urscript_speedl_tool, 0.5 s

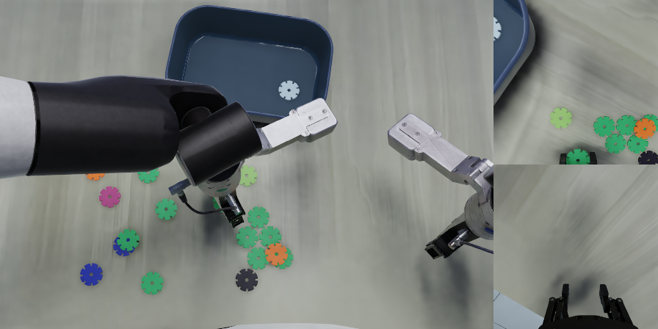R 269 780 127, 0 100 0, 77 0 64, 42. L -39 821 186, 0 100 0, 50 0 -87, 32. Camera 858, -1 96 28, 100 1 0

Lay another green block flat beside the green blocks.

speedl(in_tool([0.000, 0.000, 0.000, 0.00, 0.00, 0.00]), a=5) # right
rq_move(98) # right
speedl(in_tool([0.047, 0.016, 0.017, 0.00, 0.00, 0.00]), a=5) # left
rq_move(168) # left
